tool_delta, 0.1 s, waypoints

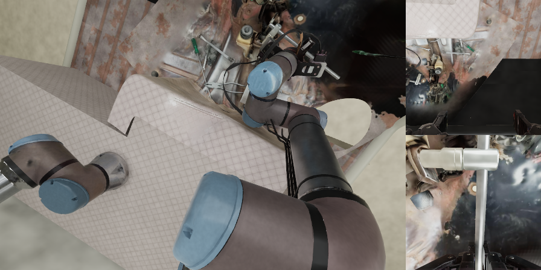R 186 734 161, 48 79 38, 55 -61 57, 12. L -401 184 88, 20 87 46, -90 -2 44, 87. Camera 1105, -21 96 -19, 98 22 0

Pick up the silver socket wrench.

R510514481494501491488
